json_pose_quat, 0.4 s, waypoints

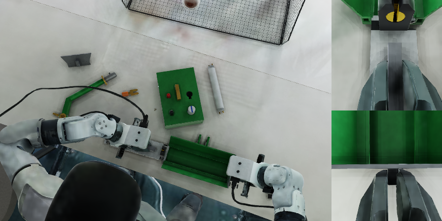R 210 -228 24, -2 50 -87, 100 4 0, 9. L 200 20 25, 2 -70 -71, -100 -4 1, 12. Camera 83 -81 889, 26 10 -96, 33 -95 -1
{"right": {"position": [0.210, -0.228, 0.024], "rotation": [0.187, -0.670, -0.696, -0.178], "gripper": 0.009}, "left": {"position": [0.200, 0.020, 0.025], "rotation": [0.264, 0.669, -0.639, 0.271], "gripper": 0.012}}

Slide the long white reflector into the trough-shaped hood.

{"right": {"position": [0.210, -0.229, 0.024], "rotation": [0.186, -0.670, -0.696, -0.178], "gripper": 0.000}, "left": {"position": [0.202, 0.012, 0.024], "rotation": [0.273, 0.665, -0.638, 0.276], "gripper": 0.000}}
